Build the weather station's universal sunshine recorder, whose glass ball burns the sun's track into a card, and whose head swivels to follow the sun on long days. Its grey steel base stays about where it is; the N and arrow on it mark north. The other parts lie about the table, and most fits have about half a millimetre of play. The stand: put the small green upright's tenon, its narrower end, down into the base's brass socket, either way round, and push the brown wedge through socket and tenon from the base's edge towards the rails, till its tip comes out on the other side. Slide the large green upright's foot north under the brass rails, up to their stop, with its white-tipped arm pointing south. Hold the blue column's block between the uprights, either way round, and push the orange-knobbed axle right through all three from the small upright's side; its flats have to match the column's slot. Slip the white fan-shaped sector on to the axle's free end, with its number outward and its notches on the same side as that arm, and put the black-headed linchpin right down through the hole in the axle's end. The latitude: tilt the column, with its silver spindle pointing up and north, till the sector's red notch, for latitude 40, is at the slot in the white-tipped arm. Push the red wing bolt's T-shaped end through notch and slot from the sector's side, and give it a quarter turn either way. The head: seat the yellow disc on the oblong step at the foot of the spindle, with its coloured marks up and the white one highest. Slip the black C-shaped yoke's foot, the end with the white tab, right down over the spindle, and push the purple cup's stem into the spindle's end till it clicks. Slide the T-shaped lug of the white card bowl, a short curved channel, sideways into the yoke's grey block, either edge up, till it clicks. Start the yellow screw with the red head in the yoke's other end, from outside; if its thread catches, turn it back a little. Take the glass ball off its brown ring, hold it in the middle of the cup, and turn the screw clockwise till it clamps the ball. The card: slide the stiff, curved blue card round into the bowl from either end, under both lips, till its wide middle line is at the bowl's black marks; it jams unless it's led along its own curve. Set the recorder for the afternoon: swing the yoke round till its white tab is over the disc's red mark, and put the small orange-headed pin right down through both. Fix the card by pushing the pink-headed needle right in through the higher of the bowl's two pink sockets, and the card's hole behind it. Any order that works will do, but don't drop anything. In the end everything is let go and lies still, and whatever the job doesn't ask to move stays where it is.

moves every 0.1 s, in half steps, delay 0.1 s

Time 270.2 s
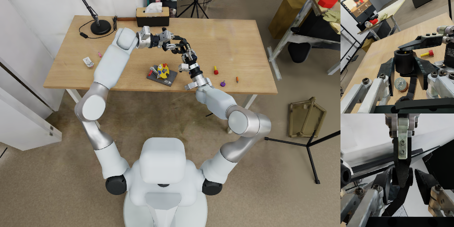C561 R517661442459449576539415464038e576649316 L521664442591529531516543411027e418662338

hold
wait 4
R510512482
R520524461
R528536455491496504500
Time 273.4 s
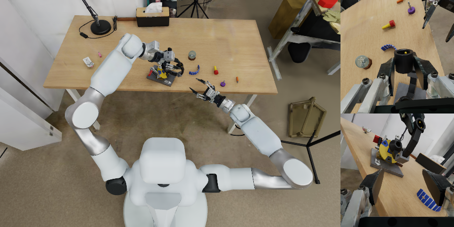C561 R533702406423497564557450566060e628688277 L517686421575562522495539408027e415655328

R506506493493496503500
R507506493493496505500
R506506493493496505500e509518498
R507508493493496505500
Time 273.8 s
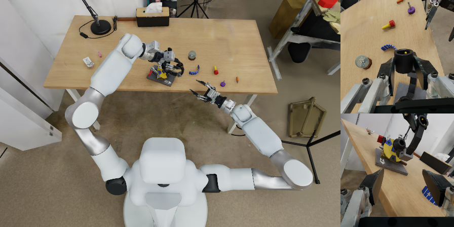C561 R534704404421499562555454570060e629689277 L517686421575562522495539408027e415655328

R505502497
R504498501 Le496506507
Le496506507
hold
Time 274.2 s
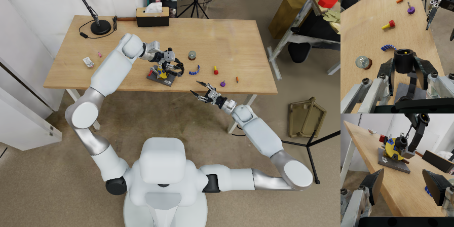C561 R535706404420499560555457572060e630691276 L517686421575562522494539408027e415656328

hold
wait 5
L500502500500502502490
L500502500498504502490
L500500502
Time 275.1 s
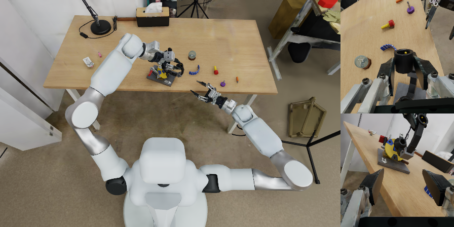C561 R535705404420499560555457572060e630691276 L517686421575563521494538408027e414656329

L500500502498504502490
hold
L500502502496504501490
L496504501
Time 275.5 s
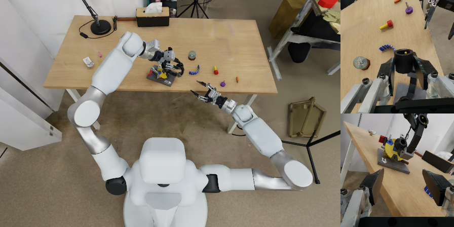C561 R535705404420499560555457572060e630691276 L517686421575563519492537407027e416657330

L495504503498504502490
L491506502
L491510506
L491510502e490512510
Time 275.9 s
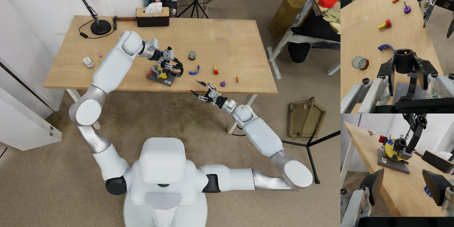C561 R535705404420499560555457572060e630691276 L516687421575564517490536407027e416658332

L491508502e490512508
L496506499
L496508501
L496508501
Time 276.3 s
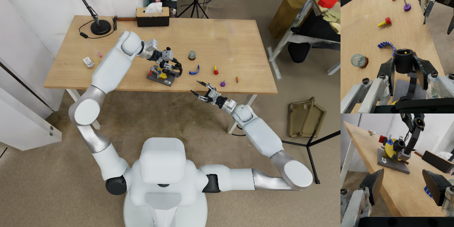C561 R535705404420499560555457572060e630691276 L515688422575564517490536407027e415659333

L496506501
L498504500
hold
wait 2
L498504502
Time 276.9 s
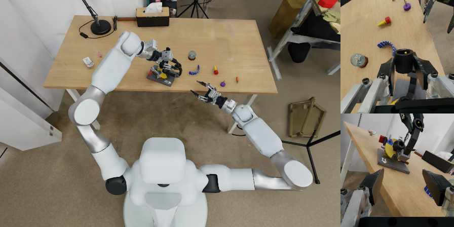C561 R535705404420499560555457572060e630691276 L515689422575564517490536407027e414659333

L496504501
L496506501
L498506502502500500490
L498506502
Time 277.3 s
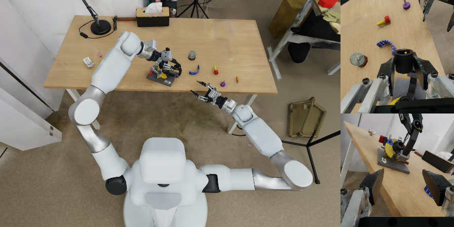C561 R535705404420499560555457572060e630691276 L514689422575564516490536407027e414659333

L496506501
L496504501
L498504502
L498504502
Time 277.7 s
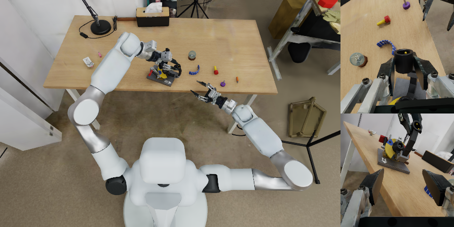C561 R535705404420499560555457572060e630691276 L514690422575564517489536407027e414659333

L498504502
L498504502
L498502502
L498502502
L498502502
hold
L495506503502498502490
L493512505
L491514506501498504490
L488516508
L490514508
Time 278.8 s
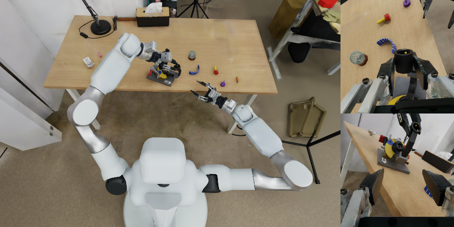C561 R535705404420499560555457572060e630691276 L513691423574565518490537408027e413659332

L498504502
L498504502
L498504502
L498504502
L498504502
L498504502
L498504502
L498504502
L498504502
L498504502
L498504502
L498504502
R515504528496502489460 L500502502500500500519
R528508555494504480460 L500500500500500500519
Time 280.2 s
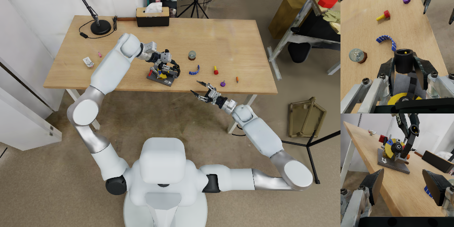C561 R535706404420501560554457572054e629690277 L512692423573566518490537408028e413659332

R524498544499504485460 L502498498500500498515
R518500544497504485470 L507492495
R515504558492502478482 L507492493
R520498573491504474495 L507492493
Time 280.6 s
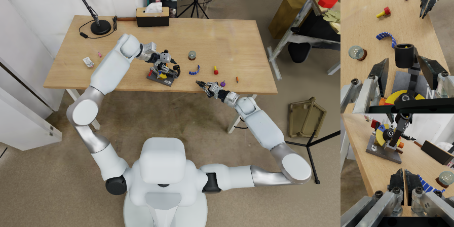C561 R539707414422512562551454573003e626684283 L511693424573566519490537408044e413660332

R513496548495502485500e481472535 L507490493
R499496547497500487500e479476543 L493480494
R490498559491498484500 L477472493
R485492573489498482500 L466464497
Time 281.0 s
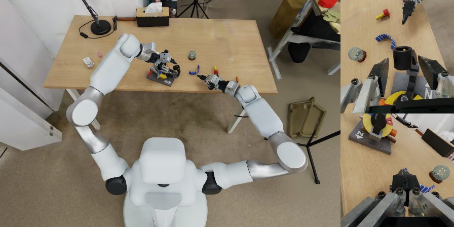C561 R541707425425525561545452575000e620675292 L511692423573566518490537408044e412659332

R494492550494500489500 L476476499
R481496545493498493500 L469476510506502499500
R463498552489494494500 L454470517511506498500
R451496559489494492500 L440460526511504494500
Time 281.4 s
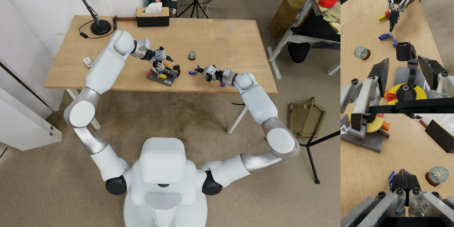C561 R537706435426535558540454579000e611668304 L505686423574565519488540409044e411659330

R473496541493498494500 L459476520507500497500
R465500534492496498500 L457494522509502498515
R452504537487494503500 L446500524513506497515
R436506542485492503500e461512574 L428500534513504495511
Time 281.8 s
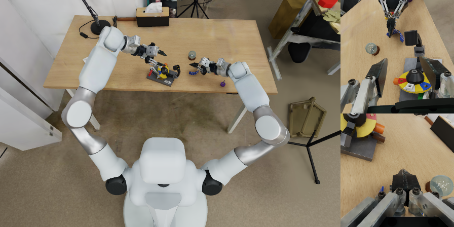C561 R530706444425540553537459584000e603665316 L495682427576561521487547413052e407661330

R461502533491494502500e476514550 L452502523509504496500
R458502528491494506500 L459518520509504498500
R447508528486494509500 L451532523511504498500
R435514530484492509500 L439538528511504496500
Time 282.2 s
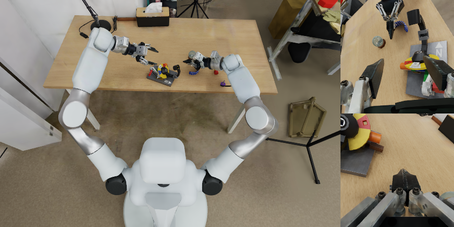C561 R520707450421542545534468589000e596668327 L484683432578557524485554417059e402665331

R456510524489494506500 L460530518507504497500
R463510521490496508500 L466536518507502497500
R459512520485496513500 L462544519511504496500
R449520518481494514500 L451560521509504496500
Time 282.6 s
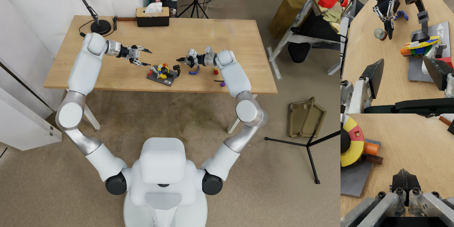C561 R511709454417540538532480592000e590672337 L475689436580554526485561422059e396670331

R464514515488496510500 L469546514
R469514510490496510500 L478538510504502499500
R468516506489496512500 L482536511506504499500
R469522504488496510500 L476542509
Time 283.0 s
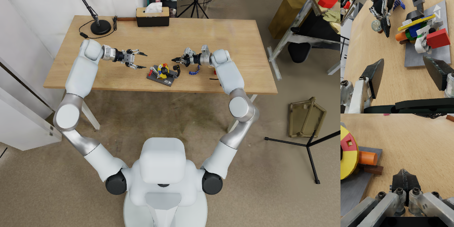C561 R504711457412536532531492595000e586677344 L469698439582551527484565426059e391675332

R473516501490498508500 L482534509502500498500
R484506501495498505500 L489516506
R487510493 L498510500
R488512489 L502504498
